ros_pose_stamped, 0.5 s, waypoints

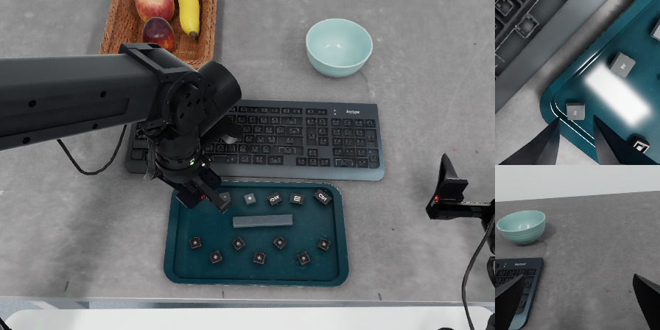R 239 -304 127, 97 0 -24, -2 -100 -7, 88. L 244 94 40, -1 2 -100, -73 -69 -1, 24. Camera -33 5 623, 48 0 -87, -1 -100 0
right_pose: {position: {x: 0.2393, y: -0.3039, z: 0.1275}, orientation: {x: -0.787, y: 0.027, z: -0.616, w: 0.020}}
right_gripper: {position: 0.0878}
left_pose: {position: {x: 0.2436, y: 0.0944, z: 0.0397}, orientation: {x: -0.919, y: 0.395, z: 0.006, w: 0.006}}
left_gripper: {position: 0.0235}

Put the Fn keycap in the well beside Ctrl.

left_pose: {position: {x: 0.2439, y: 0.0947, z: 0.0243}, orientation: {x: -0.919, y: 0.395, z: 0.004, w: 0.006}}
left_gripper: {position: 0.0226}
